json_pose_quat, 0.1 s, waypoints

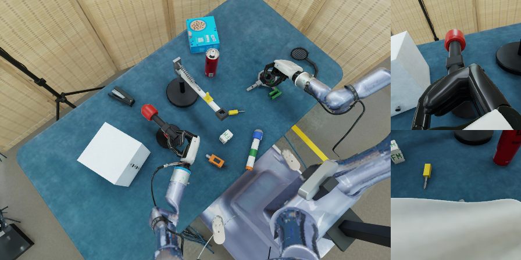R 408 -279 94, 37 69 -62, 88 -47 0, 29, tips -23 94 113, -42 116 138, -31 76 72, -48 78 65, -63 79 55. L 471 177 126, 91 16 -37, 7 -97 -25, 27, tips 9 95 113, 31 117 139, 29 79 84, 44 75 72, 59 76 62. Camera 242 261 920, 22 -19 -96, -65 -76 0
{"right": {"position": [0.408, -0.279, 0.094], "rotation": [0.224, -0.772, -0.464, -0.371], "gripper": 0.029, "thumb": [-0.023, 0.094, 0.113], "index": [-0.042, 0.116, 0.138], "middle": [-0.031, 0.076, 0.072], "ring": [-0.048, 0.078, 0.065], "little": [-0.063, 0.079, 0.055]}, "left": {"position": [0.471, 0.177, 0.126], "rotation": [0.124, -0.828, 0.041, -0.545], "gripper": 0.027, "thumb": [0.009, 0.095, 0.113], "index": [0.031, 0.117, 0.139], "middle": [0.029, 0.079, 0.084], "ring": [0.044, 0.075, 0.072], "little": [0.059, 0.076, 0.062]}}

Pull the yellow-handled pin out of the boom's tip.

{"right": {"rotation": [0.225, -0.772, -0.466, -0.370], "gripper": 0.036, "thumb": [-0.022, 0.094, 0.112], "index": [-0.042, 0.115, 0.138]}, "left": {"position": [0.472, 0.177, 0.114], "rotation": [0.125, -0.828, 0.040, -0.545], "gripper": 0.000, "thumb": [0.010, 0.094, 0.114], "index": [0.031, 0.115, 0.139], "middle": [0.028, 0.079, 0.084]}}
